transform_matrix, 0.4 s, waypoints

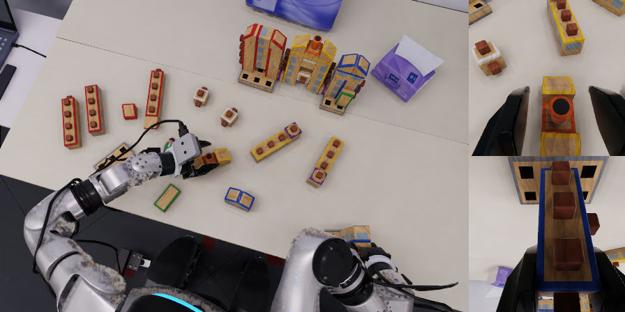R 278 -236 103, 46 22 -86, -42 91 0, 31. L 331 129 68, 63 -60 -50, -69 -72 0, 48. Camera 137 -22 857, 26 12 -96, 43 -90 0
right matrix: -0.780 -0.425 0.460 0.278 -0.366 0.905 0.216 -0.236 -0.509 0.000 -0.861 0.103; gripper: 0.031
left matrix: 0.361 -0.689 0.628 0.331 -0.343 -0.725 -0.598 0.129 0.867 0.000 -0.498 0.068; gripper: 0.048

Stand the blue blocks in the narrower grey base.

right matrix: -0.777 -0.424 0.465 0.279 -0.363 0.906 0.220 -0.235 -0.514 0.002 -0.858 0.100; gripper: 0.000
left matrix: 0.360 -0.691 0.627 0.331 -0.343 -0.723 -0.600 0.129 0.868 0.001 -0.497 0.068; gripper: 0.049
